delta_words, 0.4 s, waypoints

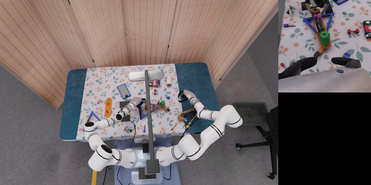R 295 1185 559, -73 69 1, 10 9 99, 29, tips -8 96 121, -21 120 148, -26 82 95, -39 82 75, -56 86 66. L 23 1284 535, 82 50 -28, 31 1 95, 46, tips 18 89 122, 37 134 141, 39 81 90, 54 82 79, 65 87 60. Camera 1359, -2 89 46, 100 2 0

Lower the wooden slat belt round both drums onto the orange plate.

R right 47 up 2 near 10 tipnear 4 ccw 12 tipright 11 close 1 L left 18 up 11 away 9 ccw 1 open 7t500500500i500499500
